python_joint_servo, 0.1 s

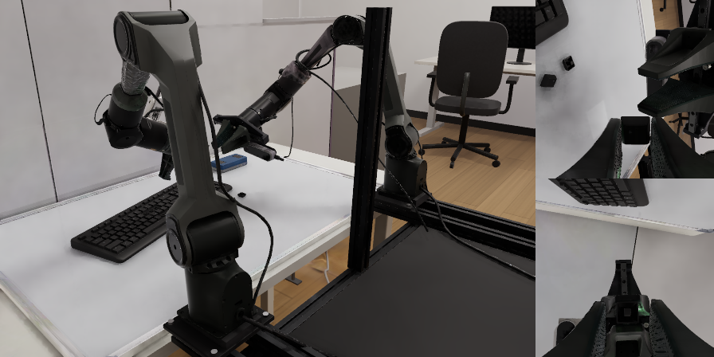R joints 14 111 -60 84 64 36, 320 -24 168, 0 93 -38, -98 -6 -16, 24. L joints -12 101 -52 -85 58 53, 315 45 179, 10 -90 -42, -16 -44 89, 15. Camera -427 667 480, 61 -70 -36, -75 -66 0
right.servo_j([0.244, 1.930, -1.040, 1.466, 1.111, 0.622])
right.gripper.move(0.024)
left.servo_j([-0.218, 1.771, -0.911, -1.486, 1.018, 0.924])
left.gripper.move(0.015)

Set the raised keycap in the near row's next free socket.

right.servo_j([0.240, 1.919, -1.032, 1.464, 1.112, 0.627])
left.servo_j([-0.217, 1.756, -0.899, -1.489, 1.015, 0.913])
left.gripper.move(0.008)
